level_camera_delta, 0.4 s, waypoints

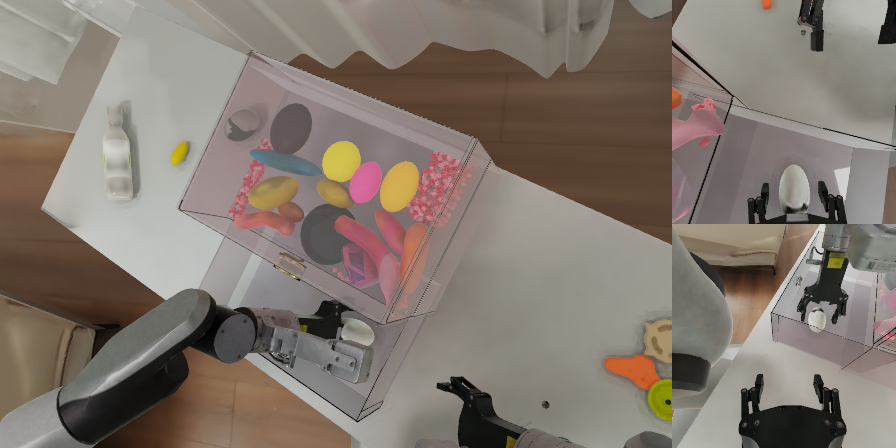R -138 725 -164, -77 63 9, 11 -1 99, 68. L -297 800 -67, 33 94 -8, -20 -1 -98, 68. Camera 847, -37 92 12, 93 37 0

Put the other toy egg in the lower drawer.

R500500500500500500501 L399390541505479499501
